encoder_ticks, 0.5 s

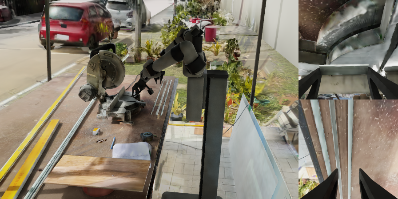R joints -70 78 -98 -64 -4 -19 -42, 271 -585 129, 0 -14 -99, 100 -1 1, 29. L joints -52 -30 -84 -53 -68 -10 -66, 413 -306 119, 50 -10 -86, 19 98 -1, 65. Camera 12 1789 853, 13 -93 -34, -99 -14 0
1252,2940,933,1317,2006,1827,1570,29,1455,1709,1091,1443,1276,1933,1301,65

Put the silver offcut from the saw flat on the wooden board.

1252,2940,933,1317,2006,1827,1570,30,1417,1792,1086,1291,1311,1975,1236,25
